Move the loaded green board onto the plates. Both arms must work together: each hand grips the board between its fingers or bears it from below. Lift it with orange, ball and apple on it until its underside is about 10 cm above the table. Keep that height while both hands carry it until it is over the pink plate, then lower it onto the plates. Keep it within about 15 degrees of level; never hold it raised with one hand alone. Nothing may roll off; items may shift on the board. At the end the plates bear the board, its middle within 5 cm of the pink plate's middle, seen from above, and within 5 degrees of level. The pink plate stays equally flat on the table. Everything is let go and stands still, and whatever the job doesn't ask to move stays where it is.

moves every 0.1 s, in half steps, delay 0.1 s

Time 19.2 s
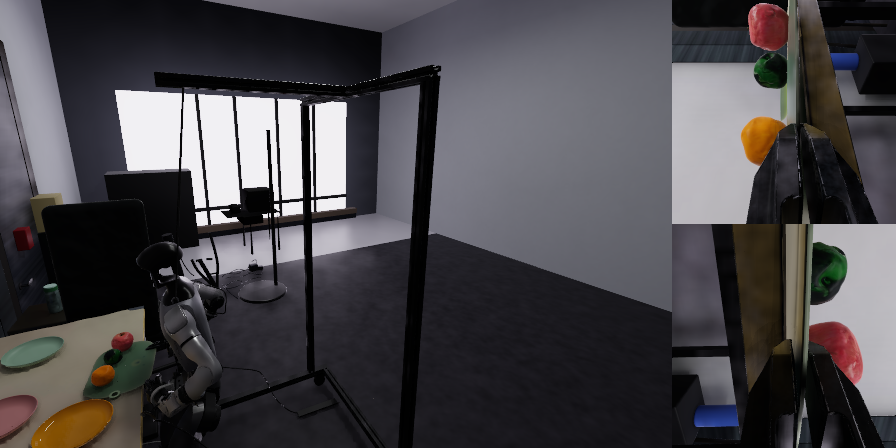C515 R305711542422499438500400502005e366674582 L333711495422500563500600499006e400680468

L500500500500500500514
hold
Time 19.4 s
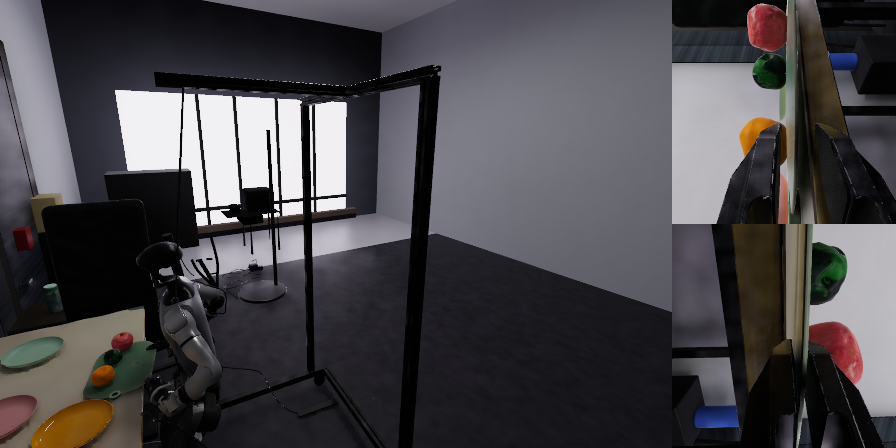C515 R305711542422499437500400502005e366674582 L333711496422501563500600499020e400680468

hold
hold
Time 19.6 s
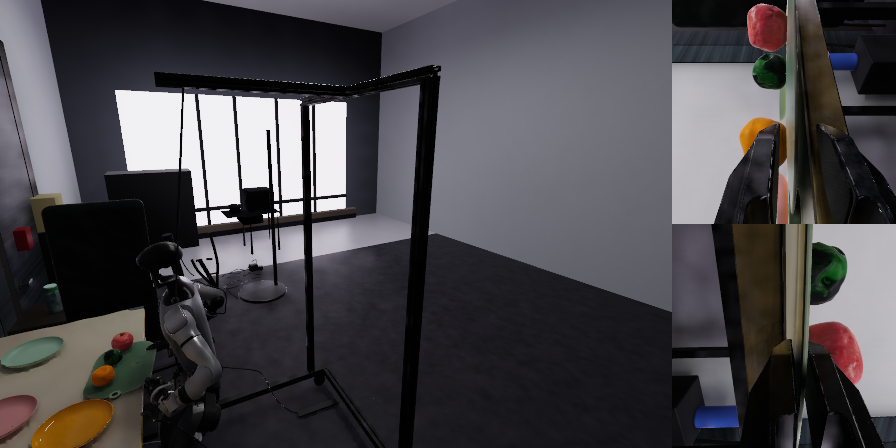C515 R305711542422499437500400502005e366674582 L333711496422501563500600499020e400680468

hold
R503500499500498500496
R506500496500494500496 L498498499
R510500494500490500496 L499498497
R511502492500488500496 L497500496499498502500
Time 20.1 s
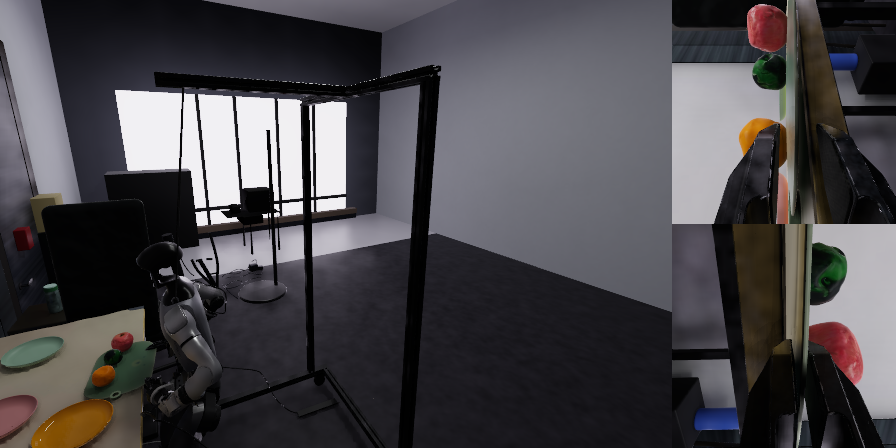C515 R306711541424499435499400502005e366674582 L333711496422500563500600499020e400680468

R511502492500488500496 L497500496
R510502494500488500496 L497500496
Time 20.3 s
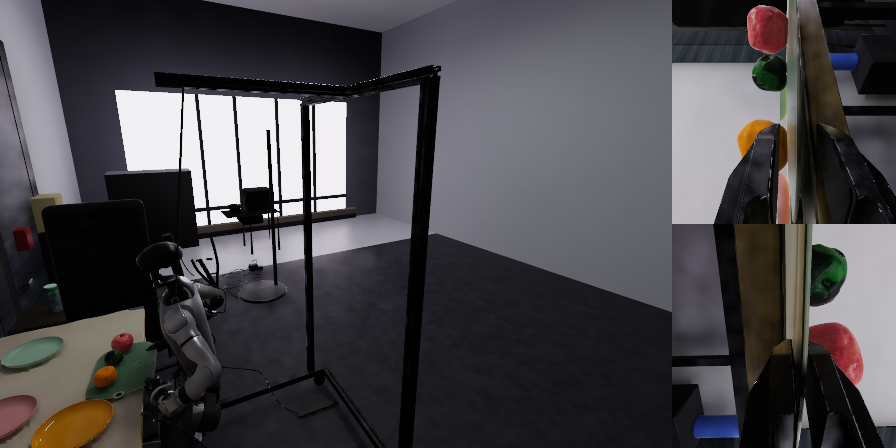C515 R307711540426499433499400502005e365674583 L333710495422500563499600499020e400680468

R506500496500492500496 L499500497500498500494
R504500497 L498500499500498500494
